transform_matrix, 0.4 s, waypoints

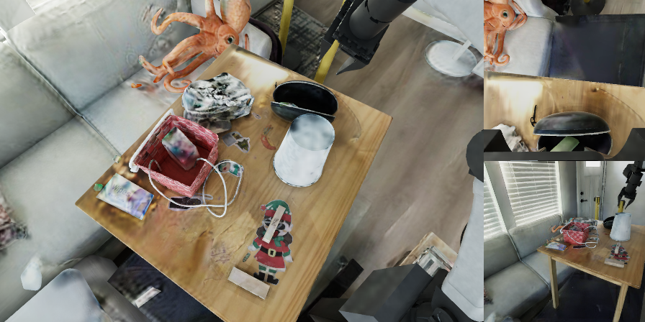R 461 -196 144, 38 -20 -90, -88 -37 -29, 46. Camera 255 230 545, 34 -30 -89, -65 -76 1
matrix: 0.279 -0.882 0.380 0.461 -0.906 -0.373 -0.200 -0.196 0.318 -0.288 -0.903 0.144; gripper: 0.046

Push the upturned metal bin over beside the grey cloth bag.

matrix: 0.460 -0.743 0.487 0.498 -0.867 -0.495 0.064 -0.221 0.193 -0.451 -0.871 0.089
